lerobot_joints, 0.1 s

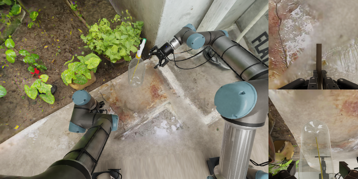R joints 92 -36 54 -79 -41 -126, 708 11 198, -35 74 -57, -91 -42 1, 87. L joints 80 -68 132 -154 -90 -35, 449 406 50, 0 0 -100, -42 91 0, 11. Camera 270 194 885, 35 -7 -94, -10 -99 4
{"right_j1.pos": 92.3, "right_j2.pos": -35.7, "right_j3.pos": 53.7, "right_j4.pos": -79.2, "right_j5.pos": -40.8, "right_j6.pos": -125.7, "right_grip.pos": 99, "left_j1.pos": 80.0, "left_j2.pos": -67.9, "left_j3.pos": 131.7, "left_j4.pos": -153.6, "left_j5.pos": -90.0, "left_j6.pos": -34.7, "left_grip.pos": 13}

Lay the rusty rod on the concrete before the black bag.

{"right_j1.pos": 92.3, "right_j2.pos": -35.7, "right_j3.pos": 53.7, "right_j4.pos": -79.2, "right_j5.pos": -40.8, "right_j6.pos": -125.7, "right_grip.pos": 100, "left_j1.pos": 91.5, "left_j2.pos": -75.0, "left_j3.pos": 137.2, "left_j4.pos": -152.2, "left_j5.pos": -90.0, "left_j6.pos": -23.3, "left_grip.pos": 0}
